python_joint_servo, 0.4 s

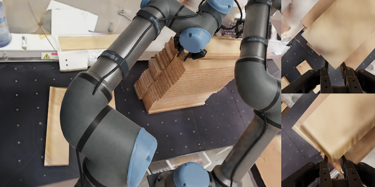R joints -116 -118 -43 -115 92 -163, 519 -697 399, -8 8 -99, 70 71 0, 27. L joints -137 -121 -45 -89 91 -3, 431 -343 395, 18 -18 -97, -70 -72 1, 27. Camera -100 216 1007, 47 -41 -78, -27 -91 32
right.servo_j([-2.030, -2.054, -0.757, -2.010, 1.605, -2.840])
right.gripper.move(0.027)
left.servo_j([-2.385, -2.116, -0.785, -1.554, 1.582, -0.054])
left.gripper.move(0.027)

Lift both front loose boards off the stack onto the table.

right.servo_j([-2.027, -2.003, -0.835, -1.985, 1.604, -2.860])
left.servo_j([-2.408, -2.067, -0.855, -1.524, 1.590, -0.091])
